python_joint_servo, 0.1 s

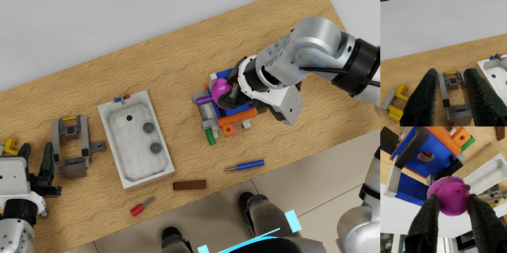R joints -110 -60 84 13 -49 -77 10, 295 -76 219, 20 32 -92, -65 75 12, 27. L joints 2 81 24 -16 -74 45 -13, 333 247 188, 84 -33 -43, -36 -93 1, 26. Camera 85 78 951, 24 -10 -97, -38 -92 0
right.servo_j([-1.921, -1.055, 1.461, 0.226, -0.861, -1.336, 0.171])
right.gripper.move(0.027)
left.servo_j([0.043, 1.418, 0.419, -0.272, -1.299, 0.786, -0.227])
left.gripper.move(0.026)

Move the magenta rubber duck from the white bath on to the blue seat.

right.servo_j([-1.910, -1.088, 1.431, 0.201, -0.941, -1.374, 0.120])
right.gripper.move(0.000)
left.gripper.move(0.027)
